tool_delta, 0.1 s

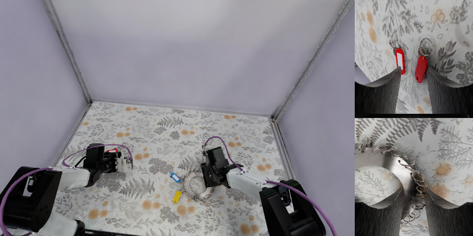R 178 830 365, -10 89 45, 97 0 23, 33. L -283 819 464, 30 68 67, 12 67 -73, 39. Camera 847, 3 74 67, 100 -3 0

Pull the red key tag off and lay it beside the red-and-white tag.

R499497502501499501467 L506504487498500499519
